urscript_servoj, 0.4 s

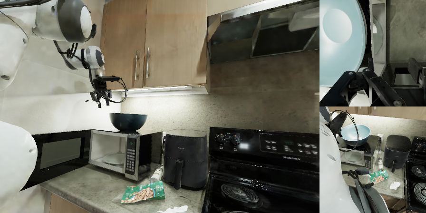R joints 20 11 15 -82 -14 107 -46, 598 333 451, 31 -2 -95, -94 11 -31, 57. Camera -25 -306 391, 92 38 8, 37 -93 4
servoj([0.3446, 0.1957, 0.2605, -1.4245, -0.2530, 1.8691, -0.7997])
rq_move(89)

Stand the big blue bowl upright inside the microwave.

servoj([0.3171, 0.2819, 0.2500, -1.3089, -0.2461, 1.8253, -0.8996])
rq_move(91)
